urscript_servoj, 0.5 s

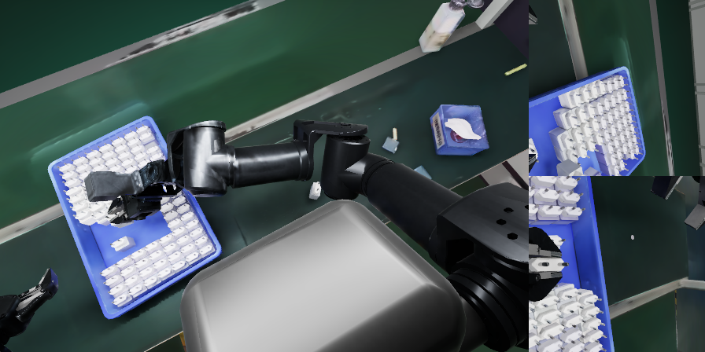R joints -47 -3 67 -89 -32 48 19, 392 251 176, 9 80 -60, 99 -11 0, 14. L joints 28 25 43 -139 13 64 -49, 345 433 220, 76 -23 -61, -28 -96 1, 107. Camera 129 8 841, 28 -14 -95, -46 -89 0
servoj([-0.8163, -0.0555, 1.1704, -1.5569, -0.5507, 0.8390, 0.3322]) # right
rq_move(222) # right
servoj([0.4807, 0.4296, 0.7513, -2.4222, 0.2182, 1.1250, -0.8496]) # left
rq_move(0) # left

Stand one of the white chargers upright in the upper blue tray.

servoj([-0.7558, -0.0348, 1.2425, -1.3739, -0.4748, 0.6459, 0.3608]) # right
rq_move(255) # right
